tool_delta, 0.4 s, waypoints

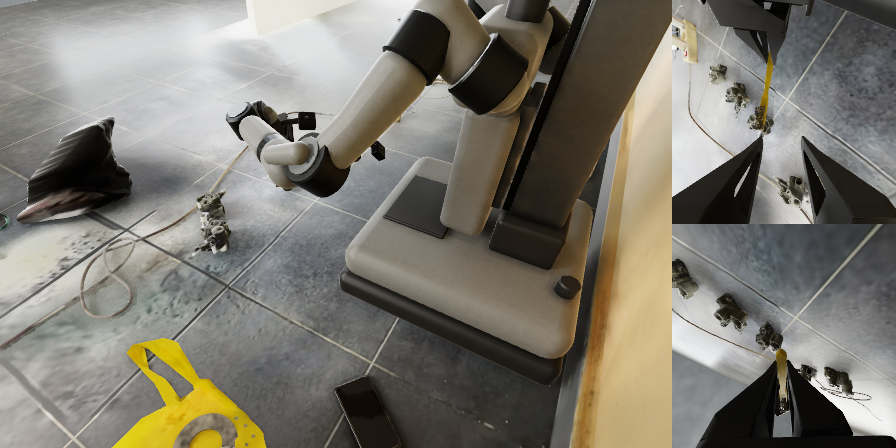R -2 604 951, -43 84 32, -5 33 -94, 11. L -126 540 892, 33 87 38, 9 37 -92, 45. Camera 782, -1 67 74, 100 1 0

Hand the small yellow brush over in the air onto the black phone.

R470527498496496484489 L500500500500500501501
